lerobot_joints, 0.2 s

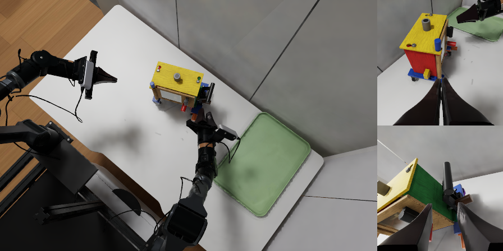R joints 11 109 -49 -39 -42 62, 448 -113 174, 73 60 -32, 31 -71 -63, 32. L joints 8 75 -46 -67 53 100, 315 191 276, 51 -67 -53, -80 -60 0, 2. Camera 204 -239 1191, 16 14 -98, 64 -77 0
{"right_j1.pos": 10.9, "right_j2.pos": 109.5, "right_j3.pos": -49.2, "right_j4.pos": -39.5, "right_j5.pos": -42.2, "right_j6.pos": 61.7, "right_grip.pos": 32, "left_j1.pos": 8.4, "left_j2.pos": 75.2, "left_j3.pos": -45.6, "left_j4.pos": -67.5, "left_j5.pos": 53.0, "left_j6.pos": 99.5, "left_grip.pos": 2}

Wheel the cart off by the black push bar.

{"right_j1.pos": 11.2, "right_j2.pos": 111.0, "right_j3.pos": -52.2, "right_j4.pos": -39.0, "right_j5.pos": -40.2, "right_j6.pos": 60.8, "right_grip.pos": 33, "left_j1.pos": 8.4, "left_j2.pos": 75.2, "left_j3.pos": -45.6, "left_j4.pos": -67.5, "left_j5.pos": 53.0, "left_j6.pos": 99.5, "left_grip.pos": 2}
